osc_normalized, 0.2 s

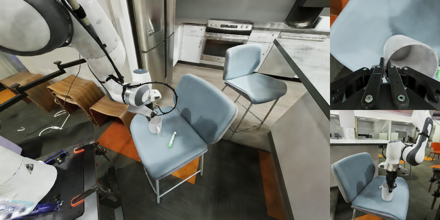R 520 196 112, 1 1 -100, 66 -75 0, 7. Camera 391 -325 726, 30 63 -71, 90 -44 -1

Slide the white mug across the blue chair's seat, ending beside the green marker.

[0.000, 0.000, 0.000, 0.000, 0.000, 0.000, 1.00]
